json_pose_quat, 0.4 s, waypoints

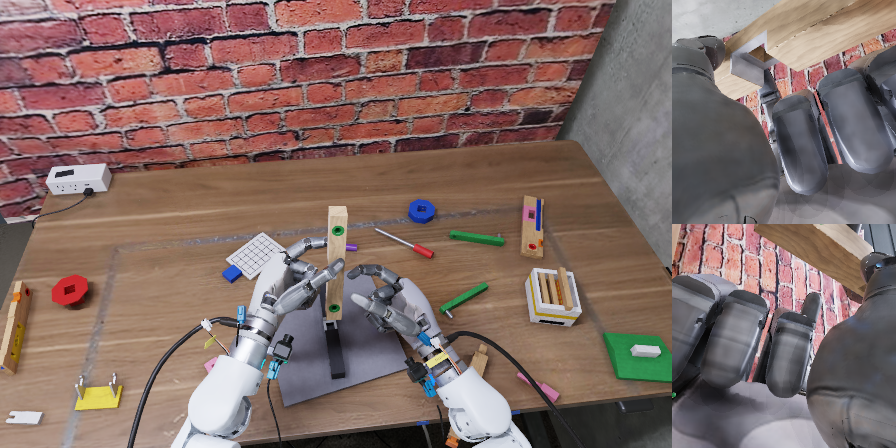R 448 -27 220, 14 93 33, -96 5 26, 38, tips -60 -142 231, -57 -188 232, -26 -147 132, -5 -150 127, 11 -158 120. L 467 -2 288, 0 -98 18, 96 -5 -27, 24, tips -71 151 216, -71 185 216, -34 149 119, -14 153 120, 4 157 115. Camera 41 66 873, 64 -10 -76, -15 -99 0
{"right": {"position": [0.448, -0.027, 0.220], "rotation": [0.536, -0.313, 0.488, 0.613], "gripper": 0.038, "thumb": [-0.060, -0.142, 0.231], "index": [-0.057, -0.188, 0.232], "middle": [-0.026, -0.147, 0.132], "ring": [-0.005, -0.150, 0.127], "little": [0.011, -0.158, 0.120]}, "left": {"position": [0.467, -0.002, 0.288], "rotation": [0.464, 0.383, 0.511, -0.614], "gripper": 0.024, "thumb": [-0.071, 0.151, 0.216], "index": [-0.071, 0.185, 0.216], "middle": [-0.034, 0.149, 0.119], "ring": [-0.014, 0.153, 0.120], "little": [0.004, 0.157, 0.115]}}

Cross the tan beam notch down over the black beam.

{"right": {"position": [0.452, 0.006, 0.228], "rotation": [0.532, -0.318, 0.490, 0.613], "gripper": 0.040, "index": [-0.056, -0.187, 0.231]}, "left": {"position": [0.467, -0.003, 0.288], "gripper": 0.000, "middle": [-0.034, 0.149, 0.120]}}
